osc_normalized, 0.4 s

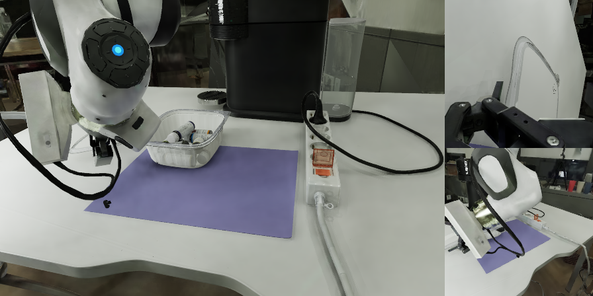R 528 198 63, 51 66 -55, 46 33 82, 89. Camera 73 -233 301, 84 29 -45, 30 -95 -5

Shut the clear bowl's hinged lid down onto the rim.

[0.053, -0.018, 0.142, 0.233, 0.279, -0.255, -1.00]
